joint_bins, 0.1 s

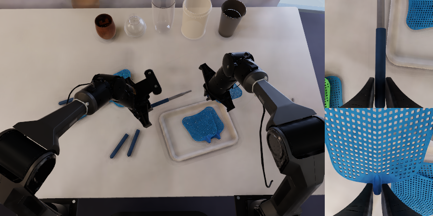R joints 17 110 -76 11 56 69, 362 -168 73, 6 16 -99, -86 -50 -13, 9. L joints -32 105 -69 -24 42 52, 319 33 86, 13 -37 -92, -93 -37 2, 13. Camera 2 -7 858, 38 -1 -93, -1 -100 0

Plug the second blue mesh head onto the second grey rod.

130 131 123 127 129 134 0 127 129 126 129 129 127 0
